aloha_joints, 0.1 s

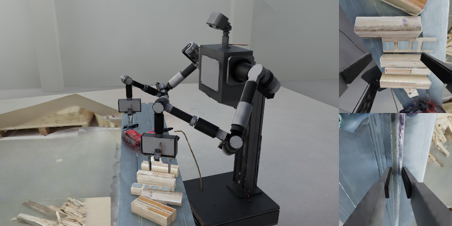R joints 132 -67 -105 -84 32 120 -60, 483 -394 38, -1 -1 -100, 96 -29 -1, 15. L joints -128 -63 123 -96 -44 114 -92, 554 454 136, 0 1 -100, 84 -55 -1, 82. Camera 955 1676 872, -32 -88 -34, -94 34 0
[-2.242, -1.097, 2.140, -1.670, -0.766, 1.988, -1.598, 0.99, 2.299, -1.161, -1.841, -1.463, 0.556, 2.095, -1.046, 0.18]

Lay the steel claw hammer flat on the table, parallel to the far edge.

[-2.242, -1.097, 2.140, -1.670, -0.766, 1.988, -1.598, 1.00, 2.300, -1.150, -1.868, -1.441, 0.573, 2.060, -1.128, 0.00]
